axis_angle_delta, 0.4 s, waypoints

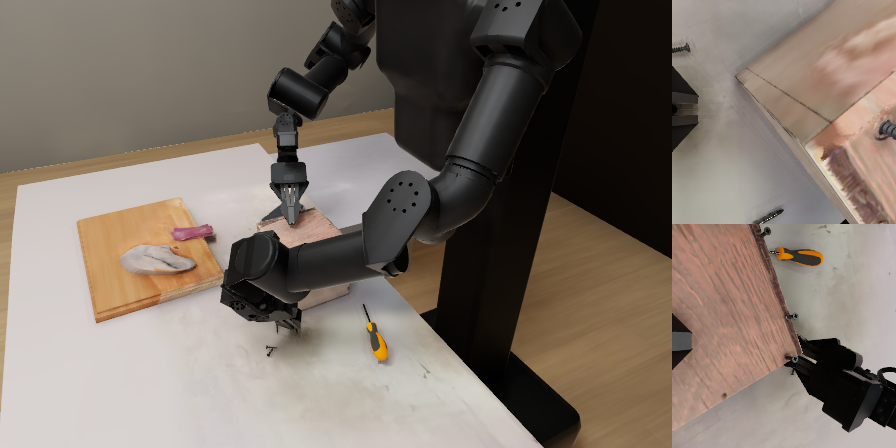R 237 -145 165, 23 60 -76, 93 -36 0, 0. L 314 28 32, -51 -19 -84, -74 60 31, 8. Camera 597 752 749, -39 -75 -53, -89 47 0

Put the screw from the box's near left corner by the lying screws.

right position: 0.0 0.0 0.0; rotation: -0.42 0.36 -0.83 0.1
left position: -0.1 -0.2 0.0; rotation: -0.95 -0.30 -0.01 0.7; gripper: 2.4
